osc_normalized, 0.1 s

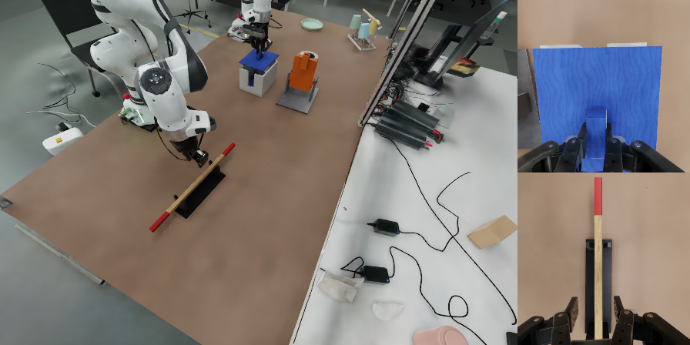R 466 -768 198, 1 16 -99, 100 -7 0, 48. L 326 31 182, 1 0 -100, -100 3 -1, 23. Camera 854 -1140 861, -21 54 -82, 89 45 7

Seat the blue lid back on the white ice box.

[0.000, 0.000, 0.000, 0.000, 0.000, 0.000, -0.09, 0.000, -0.006, -0.016, 0.000, 0.000, 0.000, 1.00]
